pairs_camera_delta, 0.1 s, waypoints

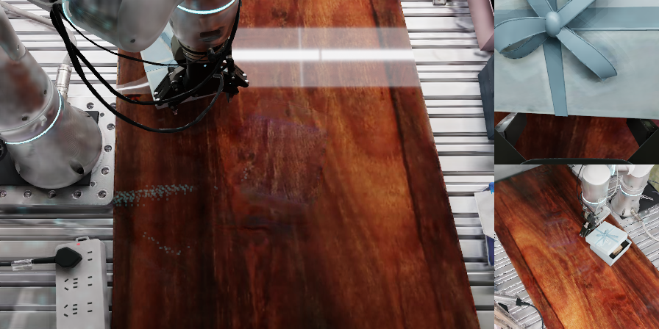R -85 -110 892, -8 39 92, 95 -23 18, 96. Camera 828, -1 -37 -93

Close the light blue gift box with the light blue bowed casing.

position x=+0 y=-13 z=-2 rotation rx=+0.1 ry=+0.2 rz=-0.5 grip=+1
